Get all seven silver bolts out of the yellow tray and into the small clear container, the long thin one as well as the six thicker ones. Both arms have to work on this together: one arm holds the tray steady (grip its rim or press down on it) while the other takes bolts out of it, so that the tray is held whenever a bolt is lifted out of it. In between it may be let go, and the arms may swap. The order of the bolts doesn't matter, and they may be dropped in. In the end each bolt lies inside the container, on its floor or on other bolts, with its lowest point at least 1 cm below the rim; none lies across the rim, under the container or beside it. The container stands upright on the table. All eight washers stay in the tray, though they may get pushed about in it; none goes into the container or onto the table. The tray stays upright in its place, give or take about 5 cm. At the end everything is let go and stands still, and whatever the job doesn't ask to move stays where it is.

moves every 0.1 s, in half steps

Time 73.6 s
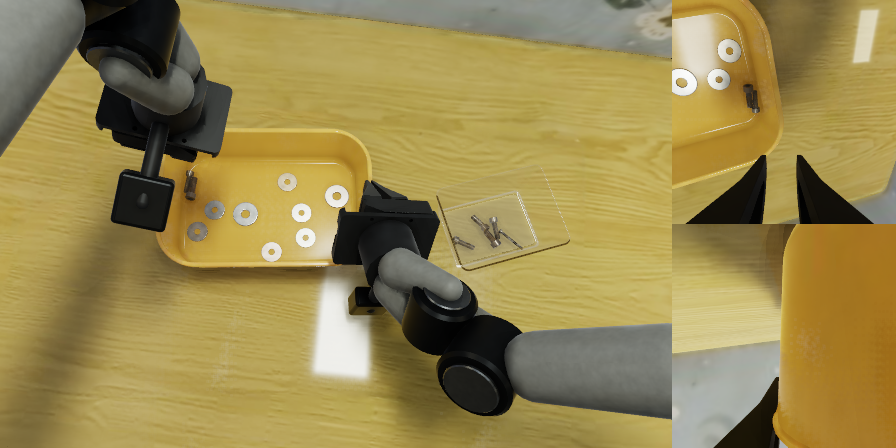C574 R517650307490557582401487497003e580561244 L462633308473596503405473512019e453550241

L512526503
L510526501
L508530502
L506534500e514514507
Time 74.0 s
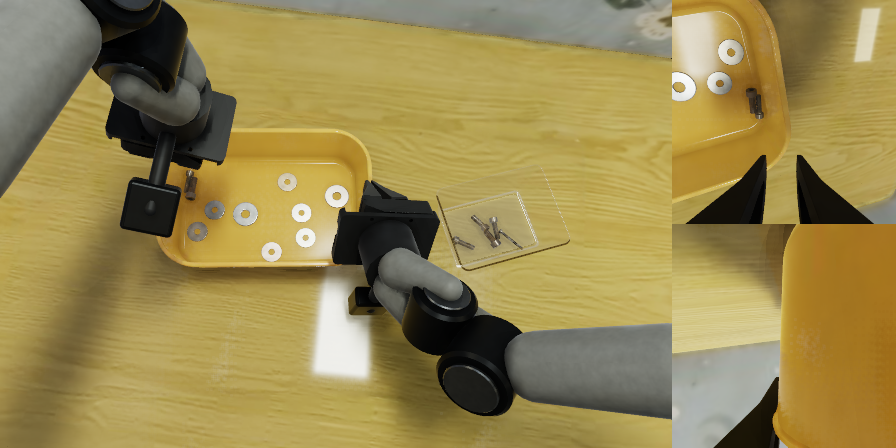C574 R517650307490557582401487497003e580561244 L463638309474596503404474512019e454553241

L508536500e516514507
L504534500
L506530504
L506530500
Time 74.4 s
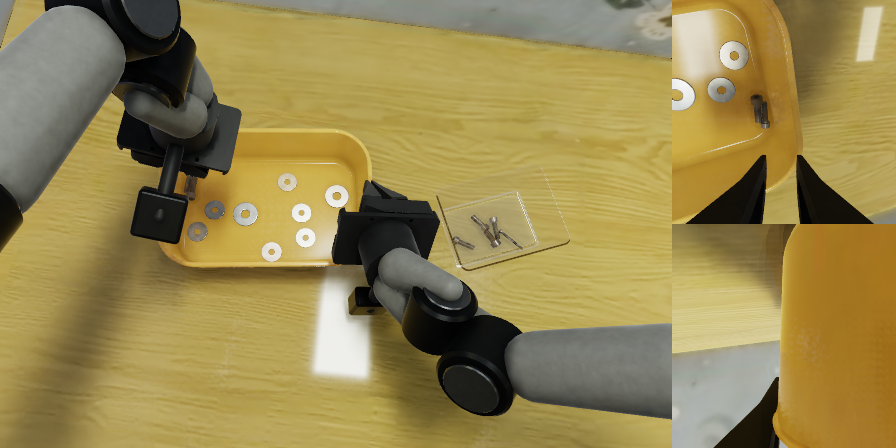C574 R517650307490557582401487497003e580561244 L463643309473596503405473513019e455555242

L508530498
L506528500
L506528500
L506526500
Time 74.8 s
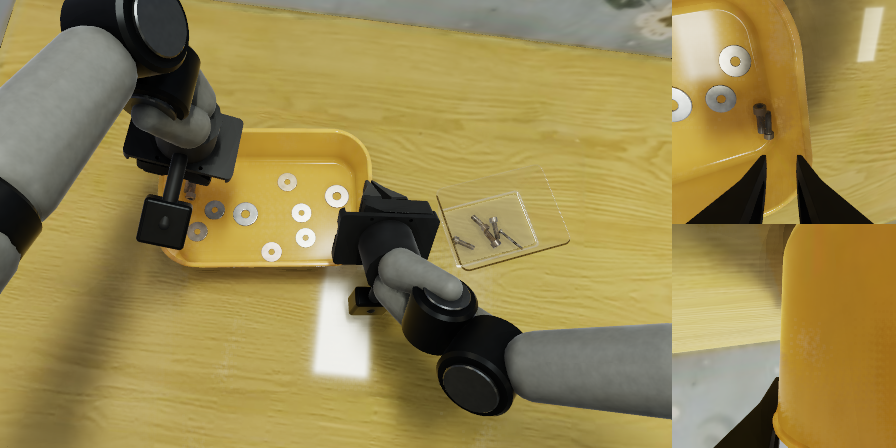C574 R517650307490557582401487497003e580561244 L463648309473596503405473513019e456558243

L508524500
L508522500
L506520500
L504518502
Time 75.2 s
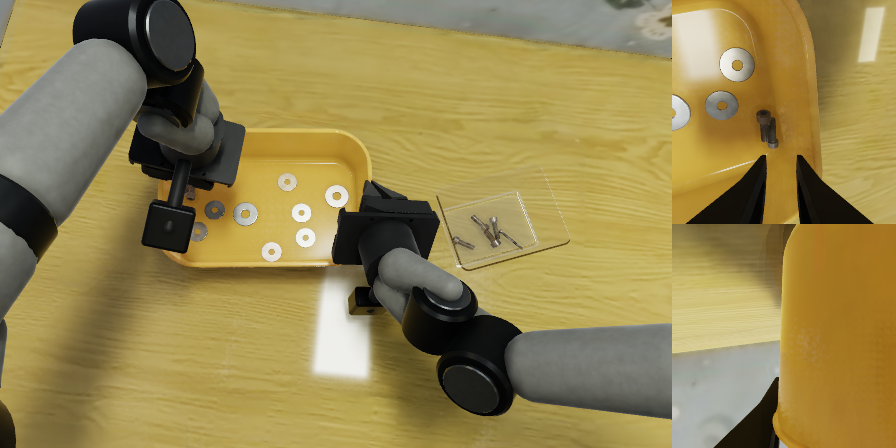C574 R517650307490557582401487497003e580561244 L463651309473596503405473513019e457560243

L504518502
L508518500
L508516498
L506514500
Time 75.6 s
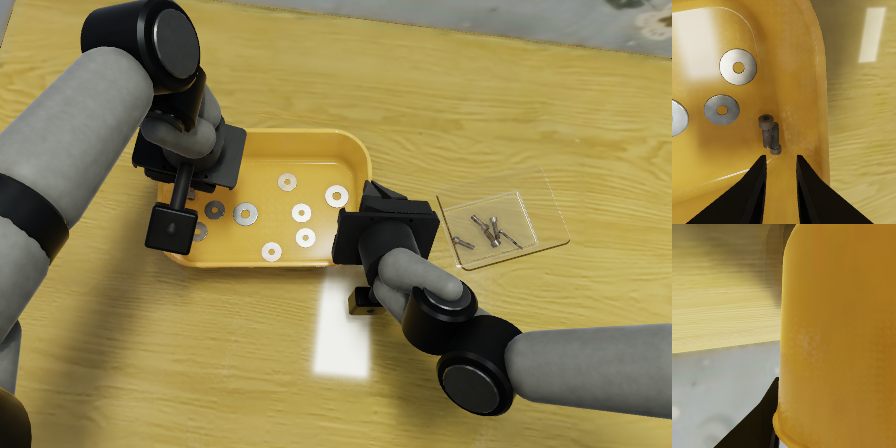C574 R517650307490557582401487497003e580561244 L463653309473596503405473513019e458562243

L504512500
L506512500
L506514500e514504505
L506514500
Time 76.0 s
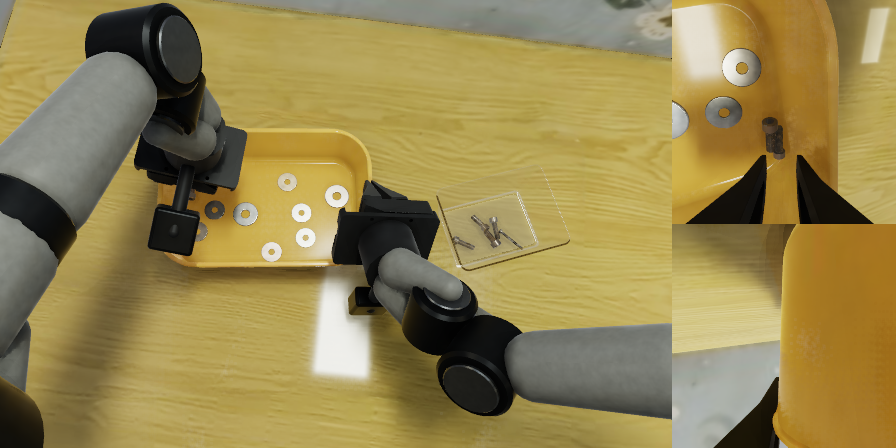C574 R517650307490557582401487497003e580561244 L464655309474597503404474512019e459563244

L504512498
L506512500
L504512500
L504514500
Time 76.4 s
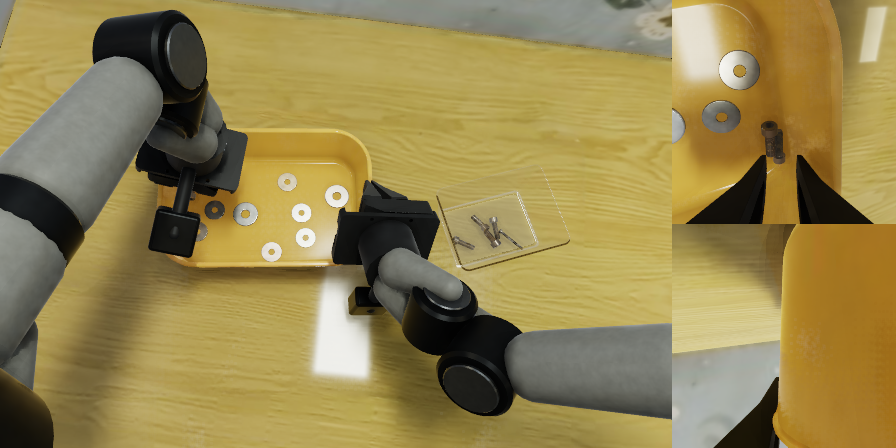C574 R517650307490557582401487497003e580561244 L463656309473596503405473513019e460563244

L504516498
L506512498
L506508500
L506504500
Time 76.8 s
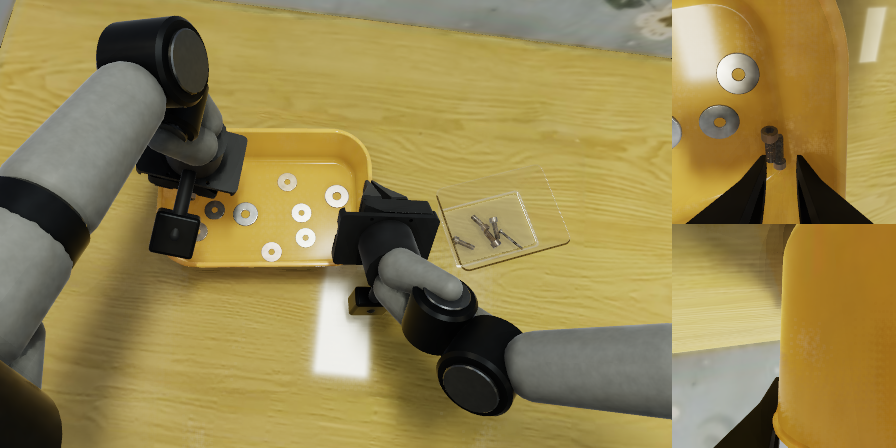C574 R517650307490557582401487497003e580561244 L463658309473596503405473513019e460564244

L506504500
L504504500
L506504498
L504504498
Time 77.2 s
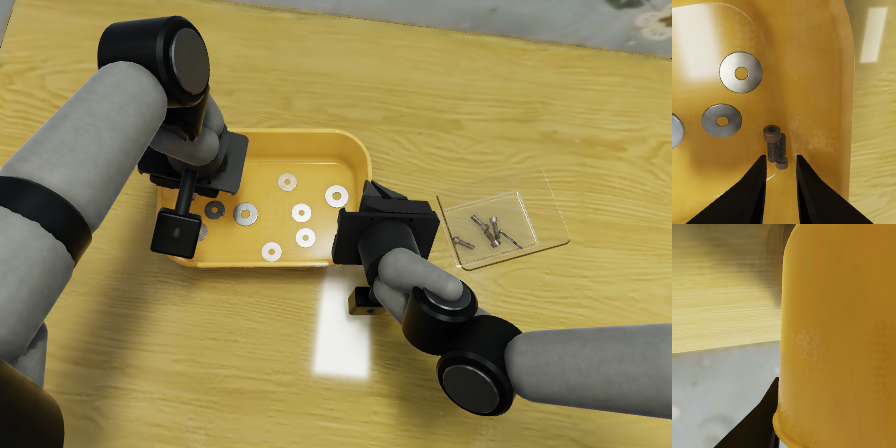C574 R517650307490557582401487497003e580561244 L464658309474596503404473513019e460564244

hold
hold
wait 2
L502504502
L502508502
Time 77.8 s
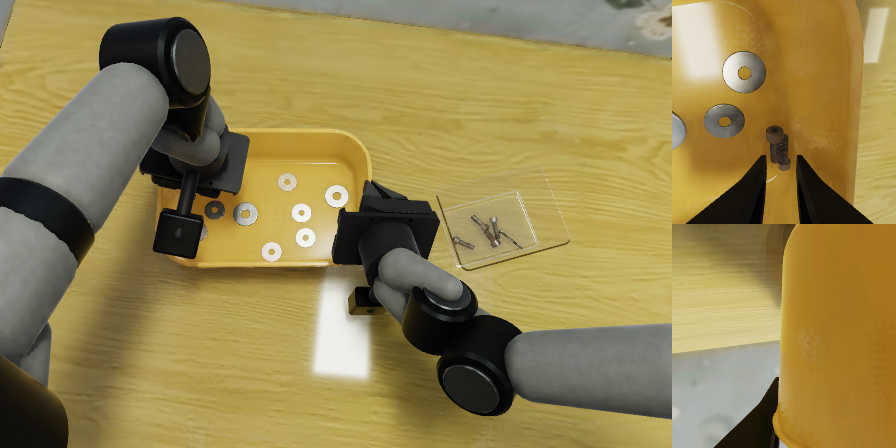C574 R517650307490557582401487497003e580561244 L464658309474596503404474512019e461565244

L500510500
L500510500
L498508502
L500508500
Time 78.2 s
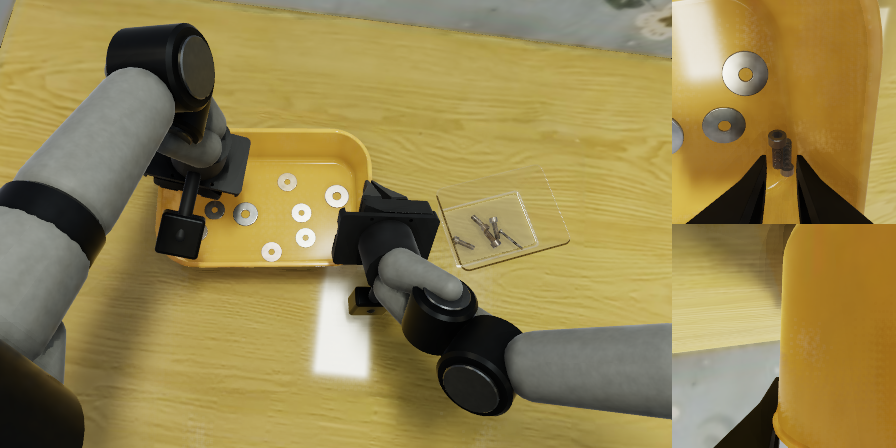C574 R517650307490557582401487497003e580561244 L464660309474596503404474512019e462566244

L500508498
L498510500
L498508500
L500508498
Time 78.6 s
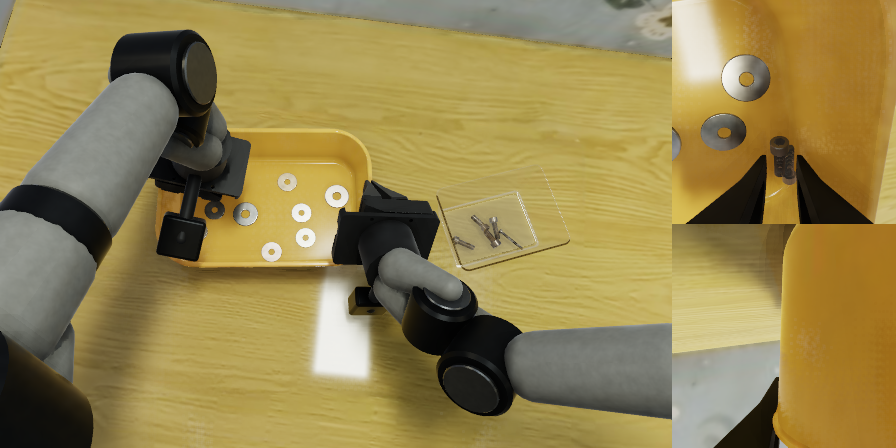C574 R517650307490557582401487497003e580561244 L464662309474597503404474512019e463567245

L500510498
L500510500
L500508500
L500504498
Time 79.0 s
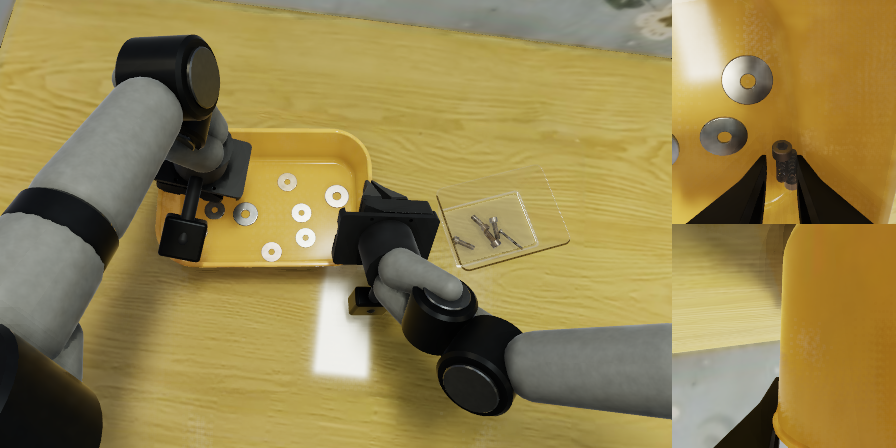C574 R517650307490557582401487497003e580561244 L464663309474596503404474512019e463567245

L500500500
L500500500
hold
hold
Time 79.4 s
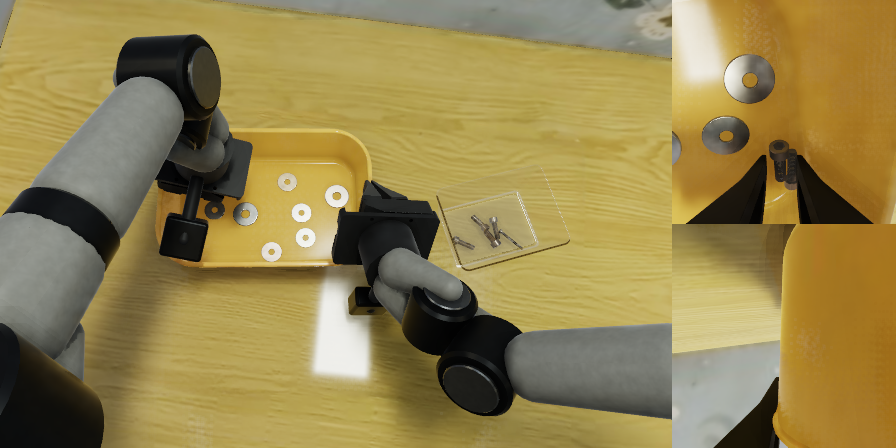C574 R517650307490557582401487497003e580561244 L464663309474596503404474512019e463567245

hold
hold
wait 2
L502502498499500490500
L504504498497502482500
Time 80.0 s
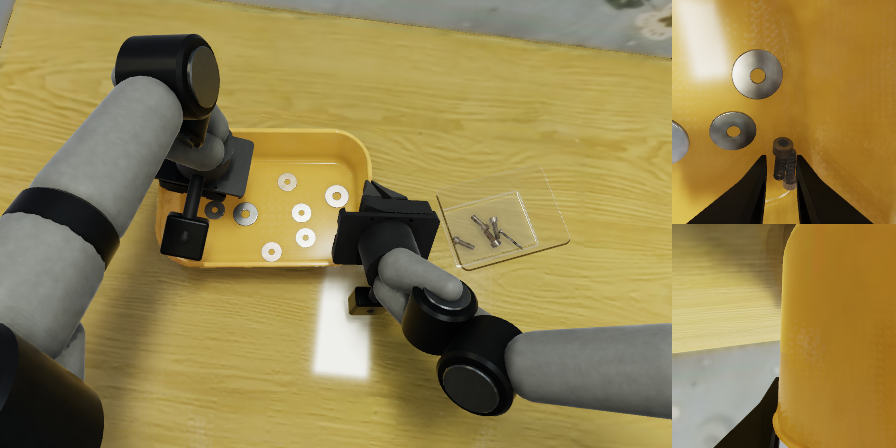C574 R517650307490557582401487497003e580561244 L466663310479598504403479513019e463568245

L508506496497500482500
L508506492497498486500
L504504492496500492482
L498504494498500498482
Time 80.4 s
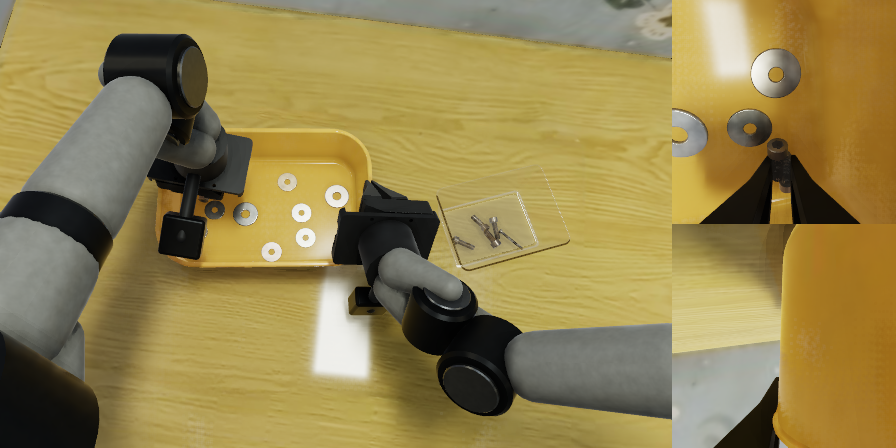C574 R517650307490557582401487497003e580561244 L467663309488599502402487513011e463569245

L496502496498500500490
L496502498498500500490
L496502498500500502490
L498486496
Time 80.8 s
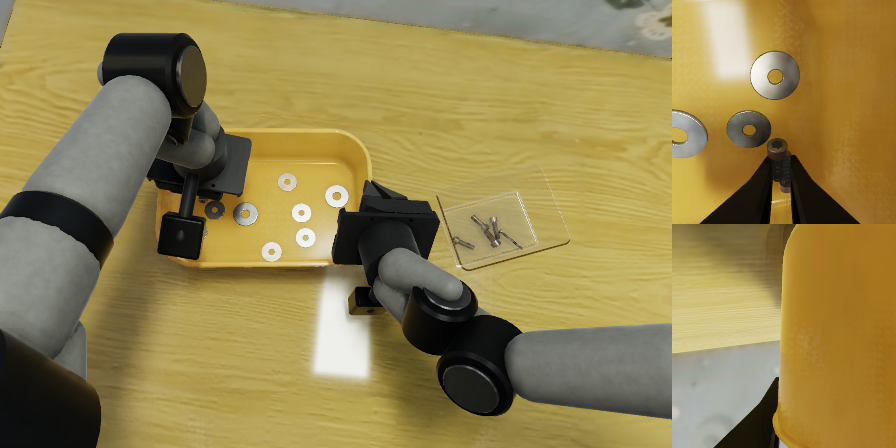C574 R517650307490557582401487497003e580561244 L468663308488599501402488513011e462568245

L494468496
L488426503
L487390511
L485372515
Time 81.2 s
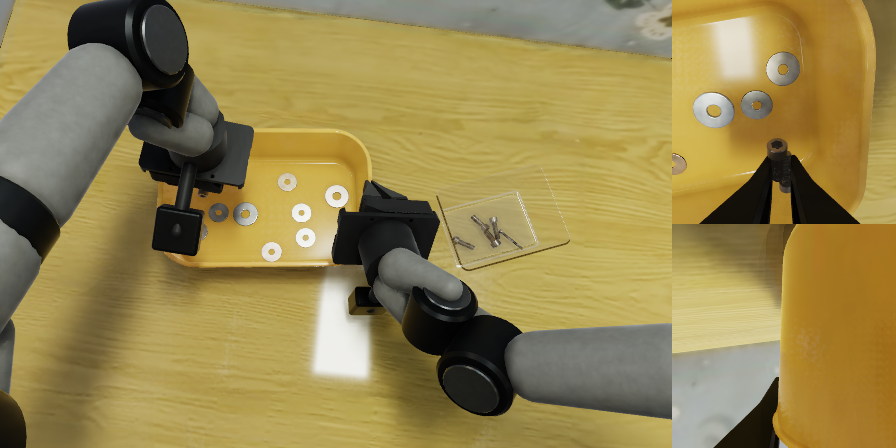C574 R517650307490557582401487497003e580561244 L469650308489599500401489512011e457560243

L483376511
L486380507
L488380507
L490424507
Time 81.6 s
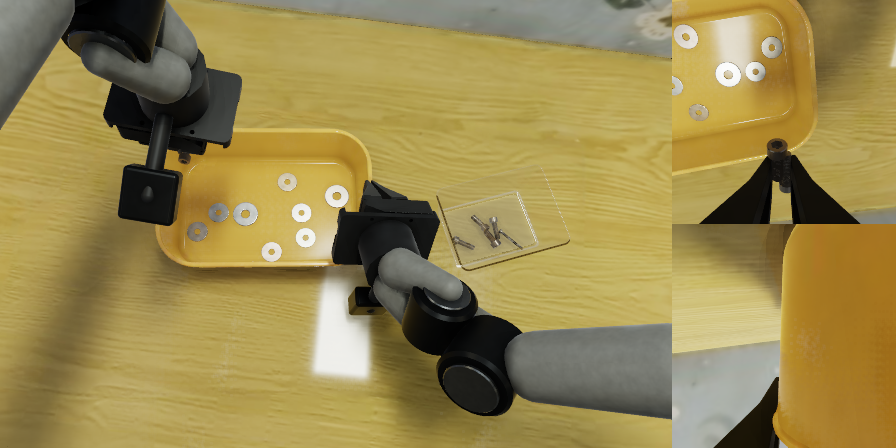C574 R517650307490557582401487497003e580561244 L468628309489599501401489512011e455547241

L492468508e508476498
L492498500e508494500
hold
L500492506
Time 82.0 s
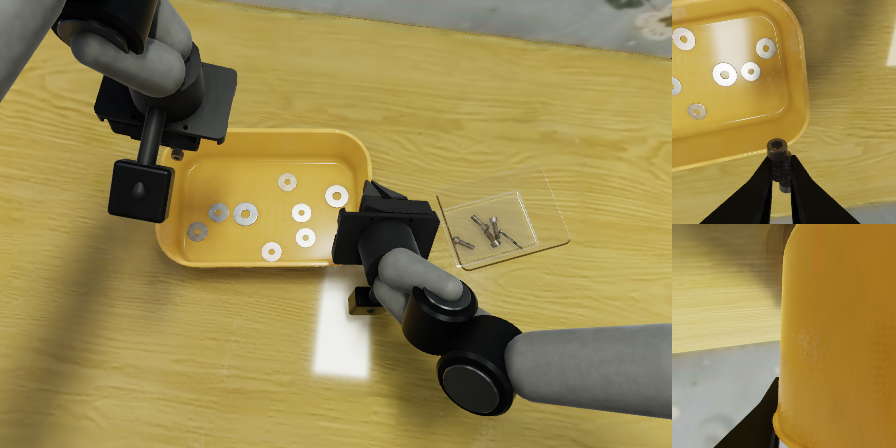C574 R517650307490557582401487497003e580561244 L467627308488599501402488513011e455545241

L500492506
L500494504
L500496502
hold
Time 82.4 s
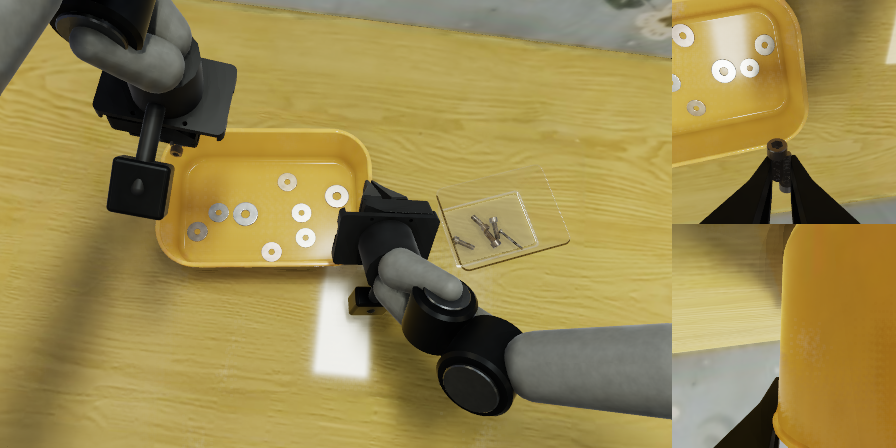C574 R517650307490557582401487497003e580561244 L467626308487599501402487513011e455544241

hold
hold
L510504505500498498490e506504504
L539514518504494494490e516514509
L580530534511490489490e527526515
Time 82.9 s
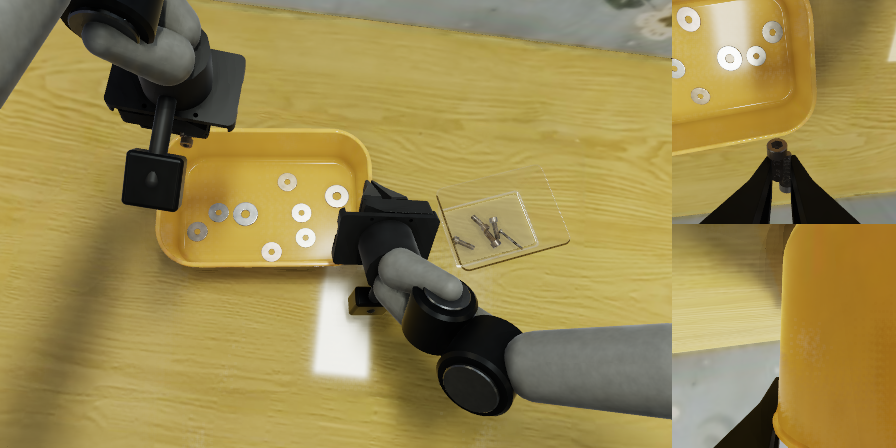C574 R517650307490557582401487497003e580561244 L472627312490599505401489510011e458545242

L620546538511484485490e541538522
L646554534507476482490e555548525
L665554524503468480490e565552523
L676554507495462480490e571554520
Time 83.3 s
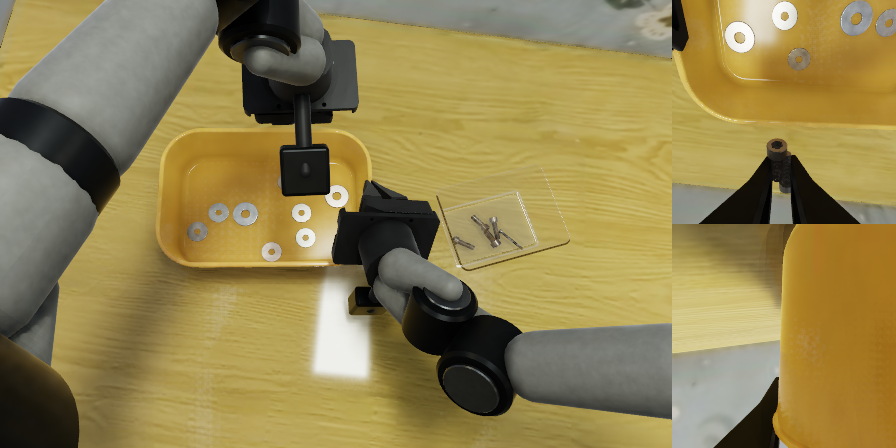C574 R517650307490557582401487497003e580561244 L501636320501599511401502489011e468553246

L675552487483456481490e575554516
L668548463471454482490e578552510
L659544438461456484490e576544504
L648534419455460488490e570538498
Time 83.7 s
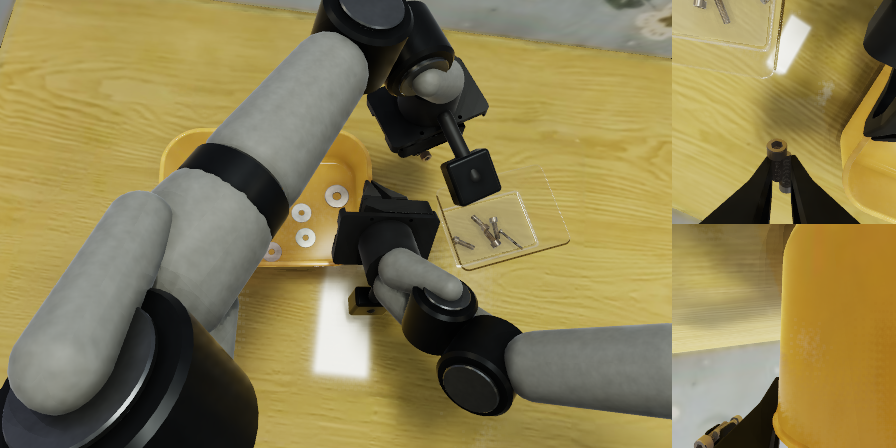C574 R517650307490557582401487497003e580561244 L533644314511599493411507455011e483562248

L631522413452466490490e560530495
L609512413454474492490e550522495
L578506428462482494490e538516494
L547502452476490495490e522510495
